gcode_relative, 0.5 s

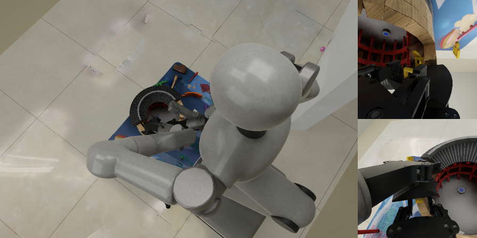R 288 55 149, 62 58 -53, 49 -81 -31, 30. L 363 86 165, 70 8 -71, -13 99 -1, 7. Camera 14 285 1431, 19 -23 -95, -78 -63 0

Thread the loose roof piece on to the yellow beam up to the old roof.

T1 G91 G1 X4.7 Y4.5 Z-4.5 A0.1 B-0.3 C0.1 S16.6
T2 G91 G1 X0.0 Y0.0 Z0.0 A0.0 B0.0 C0.0 S2.2
